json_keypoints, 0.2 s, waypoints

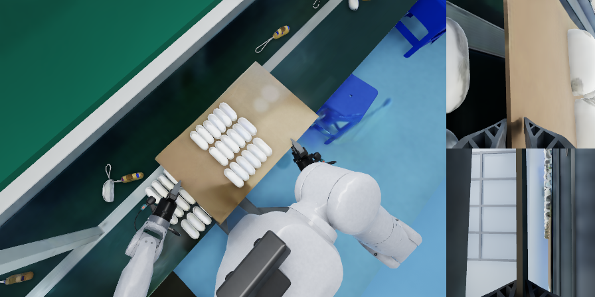R 101 -405 86, 95 -29 8, 9 0 -100, 3. L 313 44 102, 35 -82 -45, -9 -51 86, 11. Camera 164 -44 927, 15 -16 -98, -73 -69 0
{"right": {"points": [-13.7, -370.5, 75.9, 99.9, -404.8, 97.3, 101.9, -404.8, 74.0]}, "left": {"points": [271.7, 143.0, 155.6, 311.9, 36.5, 114.8, 314.5, 51.9, 88.5]}}

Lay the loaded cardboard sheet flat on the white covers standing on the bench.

{"right": {"points": [-14.7, -357.7, 76.3, 100.0, -388.6, 95.7, 101.6, -388.6, 75.8]}, "left": {"points": [271.9, 157.9, 155.1, 312.3, 52.1, 112.8, 314.7, 66.4, 88.7]}}
